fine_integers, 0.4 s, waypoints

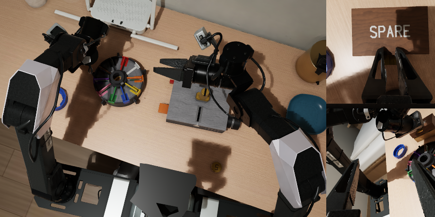R 353 79 258, 0 100 -9, 65 -7 -76, 64. L 401 372 78, 26 51 -82, 89 -46 0, 15. Camera 99 21 929, 22 5 -98, 21 -98 0
35270,7933,25848,-15867,-5838,-5359,6399,40096,37240,7752,-23334,-14217,-7359,1525

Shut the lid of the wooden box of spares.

35258,7929,25863,-15858,-5857,-5370,6478,40054,37028,6618,-23301,-14218,-7383,1530
